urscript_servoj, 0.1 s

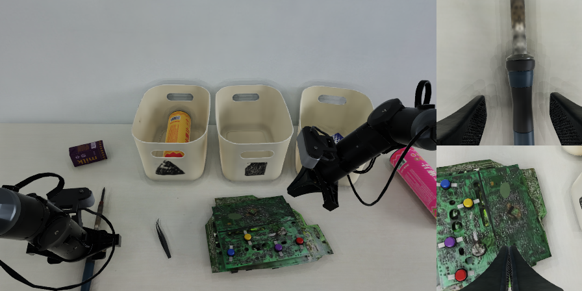R joints 6 113 -75 45 60 -107, 376 -135 123, 3 61 -79, 100 -6 0, 0. L joints -6 100 -33 25 10 -30, 292 289 26, 30 3 -95, 10 -99 0, 54. Camera -45 17 624, 74 1 -67, 0 -100 0
servoj([0.0982, 1.9760, -1.3129, 0.7905, 1.0469, -1.8670]) # right
rq_move(255) # right
servoj([-0.1022, 1.7491, -0.5683, 0.4435, 0.1713, -0.5254]) # left
rq_move(124) # left

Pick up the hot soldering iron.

servoj([-0.1165, 1.7455, -0.5332, 0.5406, 0.1470, -0.6310]) # left
rq_move(127) # left
